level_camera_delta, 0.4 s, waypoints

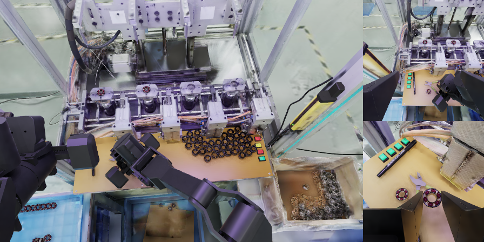R -177 758 252, -51 76 42, 64 0 77, 20. L -247 444 185, -7 66 75, 99 -1 10, 86. Camera 832, 1 89 45, 100 -1 0

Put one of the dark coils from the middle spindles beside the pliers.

R498527502500500500493 L500500500500500500500
